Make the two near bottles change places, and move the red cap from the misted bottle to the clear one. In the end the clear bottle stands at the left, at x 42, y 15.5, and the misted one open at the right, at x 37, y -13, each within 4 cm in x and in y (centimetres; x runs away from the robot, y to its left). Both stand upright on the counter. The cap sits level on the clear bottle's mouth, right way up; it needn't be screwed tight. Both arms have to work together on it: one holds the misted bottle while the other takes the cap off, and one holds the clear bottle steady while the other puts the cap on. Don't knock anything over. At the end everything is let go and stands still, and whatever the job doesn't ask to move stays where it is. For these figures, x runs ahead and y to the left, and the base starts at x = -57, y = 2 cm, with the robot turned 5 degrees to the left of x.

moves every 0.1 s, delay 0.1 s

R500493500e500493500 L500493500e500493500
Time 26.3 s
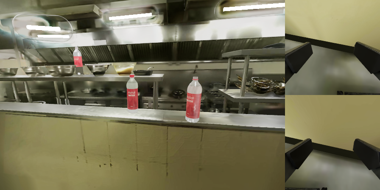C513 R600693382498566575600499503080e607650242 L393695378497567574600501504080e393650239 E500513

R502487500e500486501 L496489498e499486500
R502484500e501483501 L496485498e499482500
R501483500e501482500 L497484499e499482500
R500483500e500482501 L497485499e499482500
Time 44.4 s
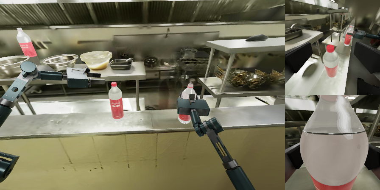C531 R569605427513500599599500487080e597636284 L446574420586527545546501411080e369595313 E500531

hold
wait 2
R500495500
R500490499
R500483497
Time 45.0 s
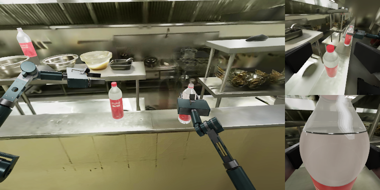C531 R569605427513501599599500487081e598636285 L446574420586527545546501411080e369595313 E500531

R500476495
R498479485
R496486475501499500500
R493494467
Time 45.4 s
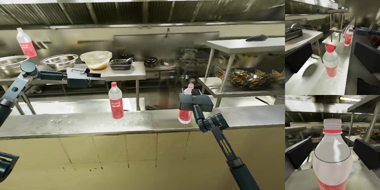C531 R569595422513500599599500487081e599636285 L446574420586527545546501411080e369595313 E500531

R491499461500499500500
R477501471500494500500
R464501482500490500500
R452500493500486500500
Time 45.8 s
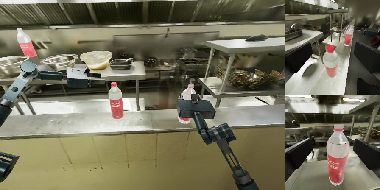C531 R561594409506500600600501494081e601639279 L446574420586527544546501411080e369595313 E500531

R442499501500483500500
R442499504500483499500
R441499504501483499500
R441499504501483500500e498488519
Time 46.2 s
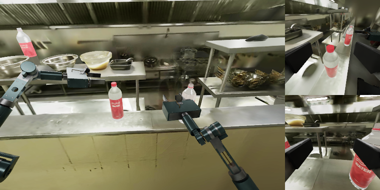C531 R536595408481500598598501519081e603636284 L446574420586527545546501411080e369595313 E500531

R440499504500483500500e497485522
R441499504500483500500
R441499504500483499500
R442499504500483499500
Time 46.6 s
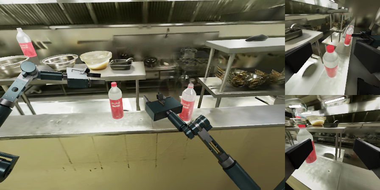C531 R509595409455499589589501545081e603628294 L446574420586527545546501411080e369595313 E500531

R441498504500483500500
R444498504500484499500
R447498503501484499500
R462498503501489499500e493462526
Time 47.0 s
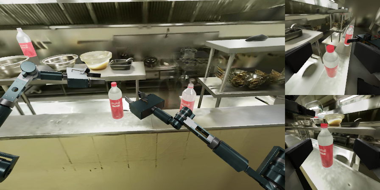C531 R483595410433499574574502567081e602613309 L446574420586527545546501411080e369595313 E500531

R476498503501494499500e493473516
R488499501500497500500
R498500501
hold
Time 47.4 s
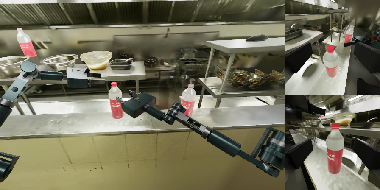C531 R474595411427499568568500573081e600603316 L446574420586527545546501411080e369595313 E500531

hold
hold
R497499504 L503502502500500500487
R494499509 L506504504500500500487
